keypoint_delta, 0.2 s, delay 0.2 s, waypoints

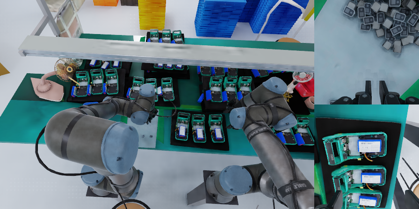R 383 794 432, -26 97 1, -3 0 -100, 87. L -30 963 507, 0 100 0, 80 0 60, 15. Camera 1005, 2 83 55, 100 -3 0

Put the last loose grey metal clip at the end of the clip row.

R500500501499501504498501495 L516496542501499498498499503
